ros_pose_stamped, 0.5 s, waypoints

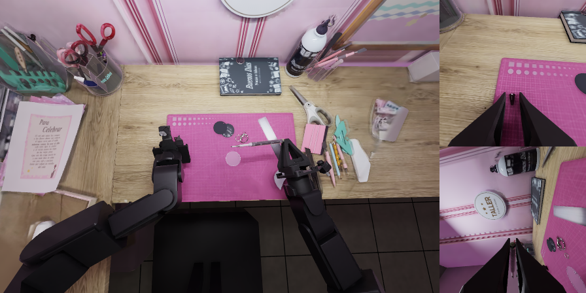R 470 -250 132, 97 23 2, -2 17 -99, 9. L 511 83 25, 75 7 -66, 9 -100 0, 23. Camera 368 -53 613, 19 -2 -98, -1 -100 2
right_pose: {position: {x: 0.4703, y: -0.2496, z: 0.1325}, orientation: {x: -0.510, y: 0.479, z: -0.393, w: 0.597}}
right_gripper: {position: 0.0095}
left_pose: {position: {x: 0.5108, y: 0.0828, z: 0.0247}, orientation: {x: -0.911, y: -0.041, z: -0.411, w: 0.019}}
left_gripper: {position: 0.0232}

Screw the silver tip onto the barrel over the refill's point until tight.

right_pose: {position: {x: 0.4704, y: -0.2496, z: 0.1323}, orientation: {x: -0.510, y: 0.479, z: -0.393, w: 0.597}}
right_gripper: {position: 0.0000}
left_pose: {position: {x: 0.5118, y: 0.0847, z: 0.0167}, orientation: {x: -0.912, y: -0.047, z: -0.407, w: 0.018}}
left_gripper: {position: 0.0228}
